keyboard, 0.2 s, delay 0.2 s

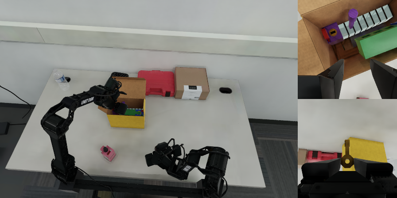R 75 971 320, -27 61 75, -94 -3 -33, 26. L -179 920 535, 16 96 23, 91 -5 -41, 34. Camera 1136, 2 84 55, 100 -2 0

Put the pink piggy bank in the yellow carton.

R> a26 r1 s1 q4 x26 L> a7 s12 e4 l1
